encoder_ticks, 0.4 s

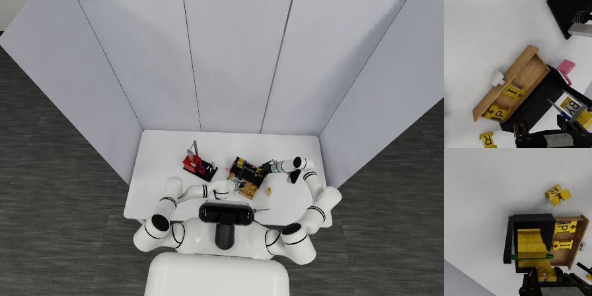R joints 40 83 -123 -54 99 55 118, 440 -175 150, 24 49 -84, -90 44 1, 36. L joints -61 -119 145 71 -16 -55 -198, 399 -81 120, 52 -32 -79, 84 35 41, 57. Camera -151 -2 1458, 48 3 -88, 7 -100 0
2509,2997,644,1430,3174,2669,3391,36,1356,692,3701,2855,1867,1424,-204,57

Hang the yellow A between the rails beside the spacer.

2509,2998,644,1429,3174,2669,3391,24,1476,629,3631,2790,1867,1466,-407,58
